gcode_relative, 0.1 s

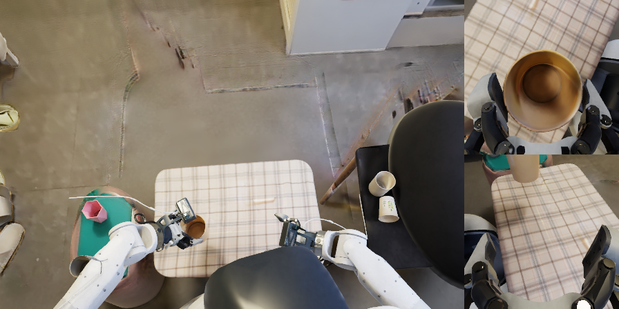R 305 -84 209, 33 87 -37, 94 -34 6, 108. L 345 148 187, 29 -70 -65, -90 -44 7, 94. Camera 58 41 1375, 41 -2 -91, -7 -100 -1

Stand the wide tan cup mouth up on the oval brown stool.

T1 G91 G1 X-0.5 Y0.3 Z-0.3 A0.0 B0.0 C0.0 S108.8
T2 G91 G1 X1.0 Y12.2 Z-1.1 A0.1 B0.0 C1.5 S92.5
